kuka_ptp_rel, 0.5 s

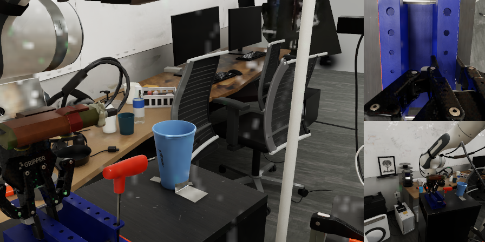R joints 33 40 -22 -98 24 119 13, 576 173 329, -27 7 -96, 24 97 0, 25. Camera 171 517 674, 43 -84 -34, -89 -46 0

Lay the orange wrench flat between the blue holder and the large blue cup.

PTP_REL {A1 0.15, A2 0.12, A3 -0.13, A4 0.21, A5 -0.21, A6 -0.14, A7 0.18}
GRIP(54.4)
